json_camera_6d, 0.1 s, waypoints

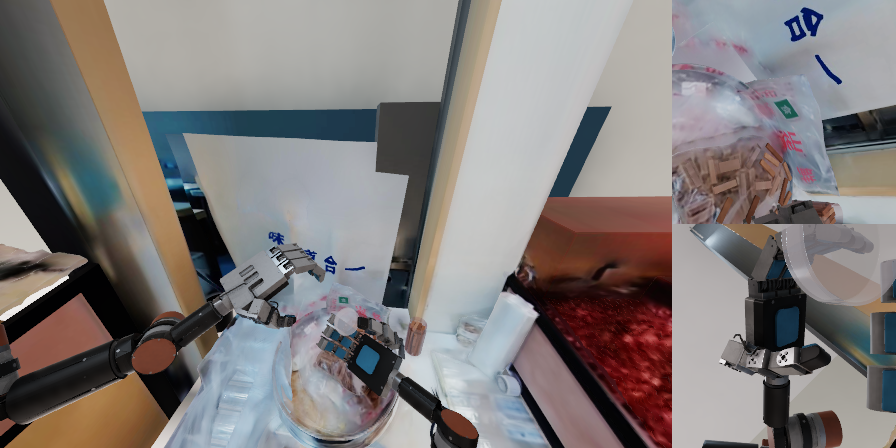R 32 265 574, -56 -68 -47, 81 -35 -46, 55, tips -99 -55 142, -114 -133 143, -82 -141 138, -53 -154 134. L -104 200 567, 22 63 74, 30 -77 57, 97, tips -102 50 143, -131 166 143, -100 178 142, -70 191 140. Base. Camera 846, -1 -90 -44
{"right": {"position": [0.032, 0.265, 0.574], "rotation": [-0.149, 0.646, -0.748, 0.813, -0.350, -0.465], "gripper": 0.055, "thumb": [-0.099, -0.055, 0.142], "index": [-0.114, -0.133, 0.143], "middle": [-0.082, -0.141, 0.138], "ring": [-0.053, -0.154, 0.134]}, "left": {"position": [-0.104, 0.200, 0.567], "rotation": [-0.928, -0.098, 0.359, 0.299, -0.769, 0.565], "gripper": 0.097, "thumb": [-0.102, 0.050, 0.143], "index": [-0.131, 0.166, 0.143], "middle": [-0.100, 0.178, 0.142], "ring": [-0.070, 0.191, 0.140]}, "base": [0.000, 0.000, 0.000]}

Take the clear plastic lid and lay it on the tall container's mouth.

{"right": {"position": [0.032, 0.265, 0.574], "rotation": [-0.158, 0.640, -0.752, 0.815, -0.346, -0.465], "gripper": 0.053, "thumb": [-0.100, -0.054, 0.142], "index": [-0.114, -0.132, 0.143], "middle": [-0.082, -0.141, 0.138], "ring": [-0.053, -0.154, 0.134]}, "left": {"position": [-0.105, 0.199, 0.566], "rotation": [-0.928, -0.092, 0.361, 0.297, -0.766, 0.570], "gripper": 0.101, "thumb": [-0.102, 0.051, 0.143], "index": [-0.131, 0.165, 0.143], "middle": [-0.100, 0.177, 0.142], "ring": [-0.070, 0.190, 0.140]}, "base": [0.000, 0.000, 0.000]}
